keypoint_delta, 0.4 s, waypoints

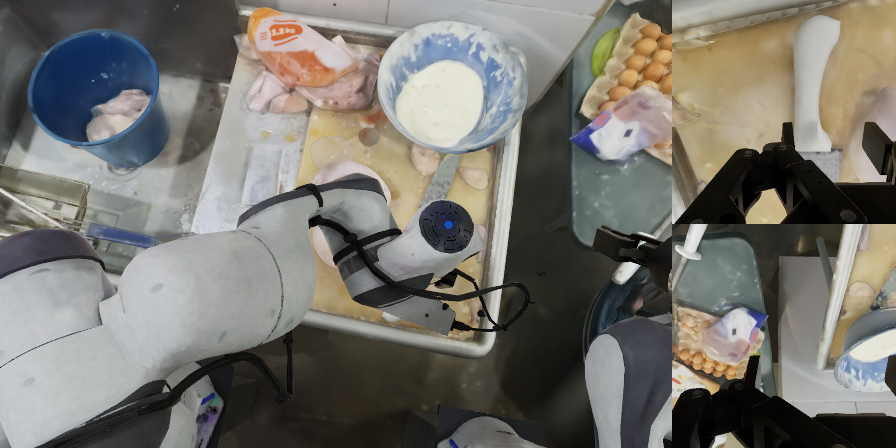R 404 713 160, 9 89 46, -98 0 18, 88. L 132 978 154, 0 100 -2, -93 1 37, 55. Camera 1345, 0 97 25, 100 0 0

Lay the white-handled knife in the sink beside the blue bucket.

L515530522499500504500501505
